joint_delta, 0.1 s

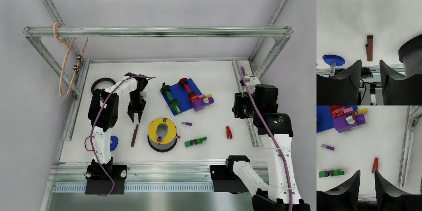R joints -2 48 65 -59 -5 -6, 222 -302 271, 74 7 -66, 10 -99 1, 26. L joints -23 121 93 -75 4 -14, 281 165 60, -25 4 -97, -16 -99 0, 31. Camera -167 16 969, 51 3 -86, -1 -100 -4

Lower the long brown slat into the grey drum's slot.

R500500500501500500501 L500500499500500500500
